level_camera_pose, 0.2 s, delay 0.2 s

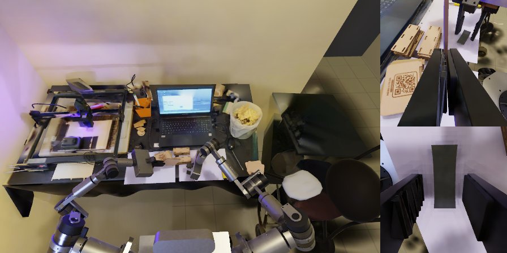R 30 1240 511, -17 99 3, 22 1 97, 39. L -150 1139 522, 77 59 25, 30 1 -95, 2. Camera 1263, 1 83 56, 100 -1 0
R507810378483599503522501597039 L463785380577559525530501405002

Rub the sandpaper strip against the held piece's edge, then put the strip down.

R507812378484599503522500598034 L463785380577559525530501405000
